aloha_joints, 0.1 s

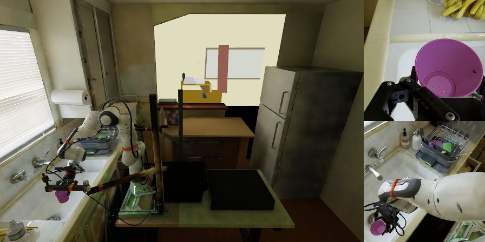R joints -10 10 16 -139 74 126 38, 457 221 242, 1 82 -58, 100 -2 -1, 72. Camera -379 1182 1177, 2 -93 -37, -100 -2 0
[-0.167, 0.173, 0.280, -2.432, 1.288, 2.201, 0.666, 0.85]

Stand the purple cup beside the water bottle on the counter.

[-0.053, 0.000, 0.381, -2.534, 1.389, 2.298, 0.767, 0.38]
